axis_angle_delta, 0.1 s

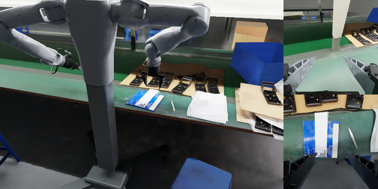R 166 -263 128, 7 0 -100, -13 -99 -1, 82. L 248 304 146, 78 -21 -59, -26 -97 0, 83. Camera -923 -519 723, 83 25 -50, 29 -96 0

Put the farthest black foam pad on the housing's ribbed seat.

right position: -1.5 2.9 -3.1; rotation: 0.02 0.91 -0.41 3.6
